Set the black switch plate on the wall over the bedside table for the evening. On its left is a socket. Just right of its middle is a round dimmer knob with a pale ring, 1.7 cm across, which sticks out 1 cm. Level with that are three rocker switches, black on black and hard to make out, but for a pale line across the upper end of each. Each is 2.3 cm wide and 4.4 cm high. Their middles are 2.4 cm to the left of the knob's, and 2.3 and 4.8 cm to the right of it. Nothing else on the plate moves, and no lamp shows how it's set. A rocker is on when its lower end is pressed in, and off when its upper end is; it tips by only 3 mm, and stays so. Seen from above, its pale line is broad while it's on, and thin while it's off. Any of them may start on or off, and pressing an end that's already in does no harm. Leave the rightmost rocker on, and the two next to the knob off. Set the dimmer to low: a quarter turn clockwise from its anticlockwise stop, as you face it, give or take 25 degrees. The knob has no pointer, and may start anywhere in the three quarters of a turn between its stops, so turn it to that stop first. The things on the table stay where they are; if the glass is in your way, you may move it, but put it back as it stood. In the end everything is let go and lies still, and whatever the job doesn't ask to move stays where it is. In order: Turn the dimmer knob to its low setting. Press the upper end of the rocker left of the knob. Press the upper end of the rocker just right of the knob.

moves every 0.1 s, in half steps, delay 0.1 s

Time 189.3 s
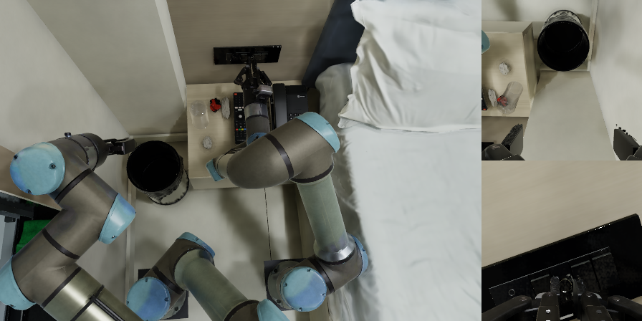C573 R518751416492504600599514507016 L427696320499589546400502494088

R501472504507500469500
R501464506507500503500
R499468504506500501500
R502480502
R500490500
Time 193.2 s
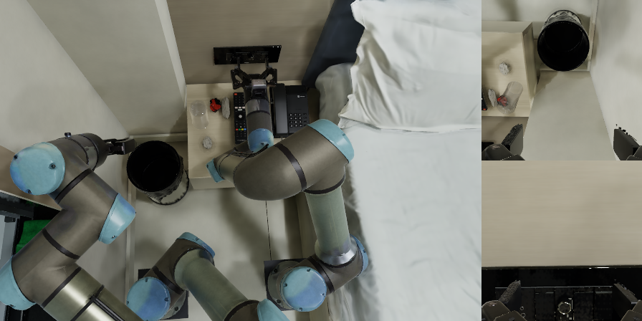C573 R518741413493512599600502507087 L427696320499589546400502494088

R500476484482500503500
R499472480478502503500
R500476484484502502500
R500478484484502502500
R502476484482500503500
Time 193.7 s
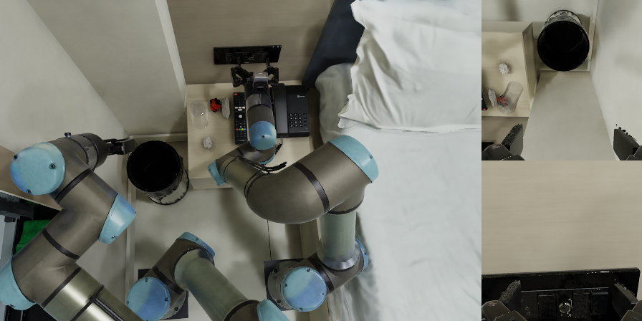C573 R518737410494525597600504505087 L427696320499589546400502494088

R501470480478500503500
R500478484484500502500
R502478484484500502500
R502478484482500501500
R501470478478500503500
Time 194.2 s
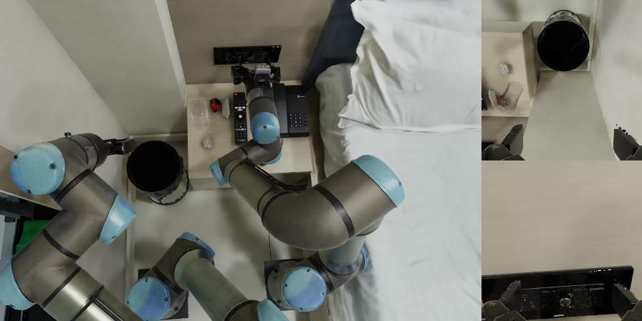C573 R519732406493539592600507504087 L427696320499589546400502494088

R502478486484502502500
R501486492492500503500
R500494500
R500494500
R500496500
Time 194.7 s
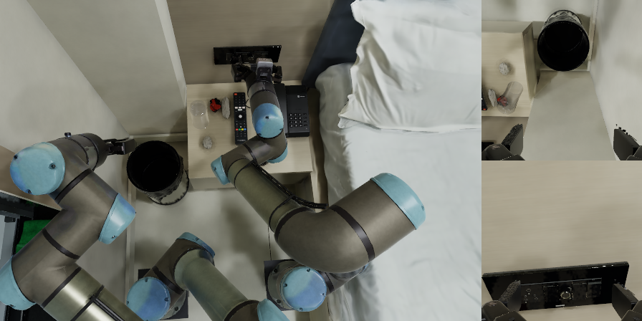C573 R519730404493546589600508504087 L427696320499589546400502494088

R500496500
hold
hold
hold
hold
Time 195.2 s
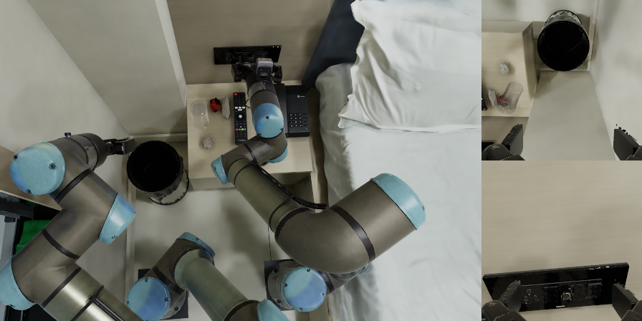C573 R519730404493545589600508504087 L427696320499589546400502494088

hold
hold
hold
hold
hold
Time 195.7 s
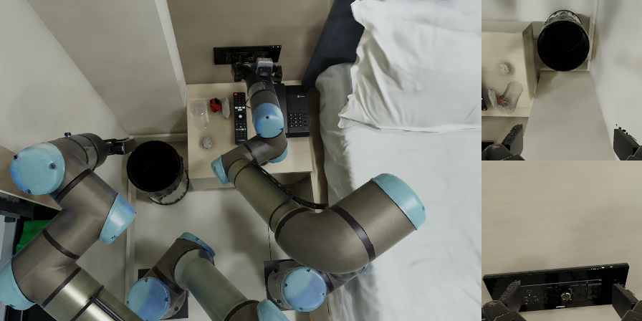C573 R519730404493545589600508504087 L427696320499589546400502494088

hold
hold
hold
hold
hold
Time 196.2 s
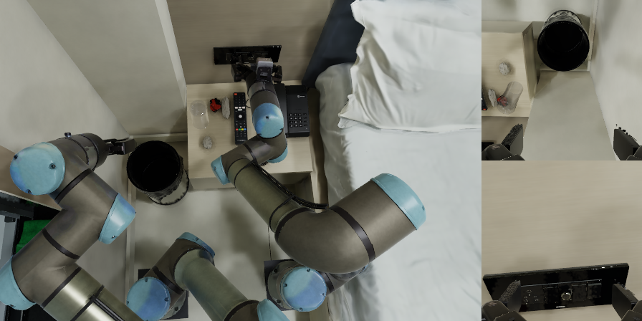C573 R519730404493545589600508504087 L427696320499589546400502494088

done
